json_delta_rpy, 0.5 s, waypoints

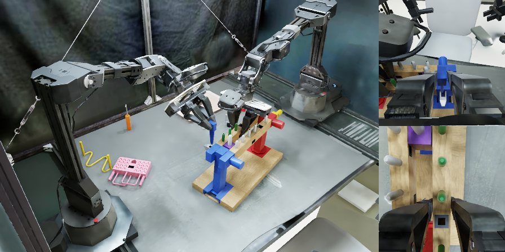R -60 -4 158, -6 26 -96, 98 21 -1, 20. L -63 113 239, -84 -18 -51, -20 98 -1, 12. Camera -573 586 755, 63 -49 -60, -62 -79 0

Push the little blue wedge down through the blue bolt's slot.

{"right": {"position": {"x": 0.3, "y": 0.1, "z": 0.0}, "rotation": {"roll": 0.0, "pitch": 0.0, "yaw": -0.1}, "grip": 0.00}, "left": {"position": {"x": 0.3, "y": 0.7, "z": -7.3}, "rotation": {"roll": -0.3, "pitch": -0.4, "yaw": 0.5}, "grip": 0.00}}
